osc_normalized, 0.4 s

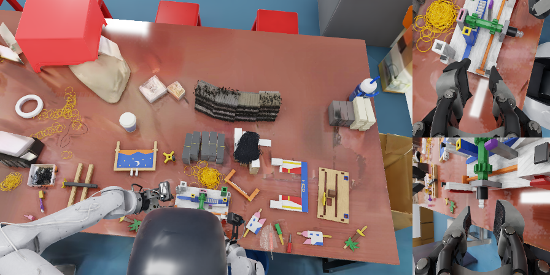R 303 -57 85, 65 59 -49, 0 -64 -77, 31. L 371 102 141, 23 -72 -65, -96 -27 -4, 23. Camera 58 -50 1396, 44 2 -90, 8 -100 1

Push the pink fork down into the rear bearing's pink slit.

[0.060, -0.284, 0.164, -0.107, -0.094, 0.067, 0.45, -0.037, 0.219, 0.082, -0.013, -0.060, 0.281, 0.61]
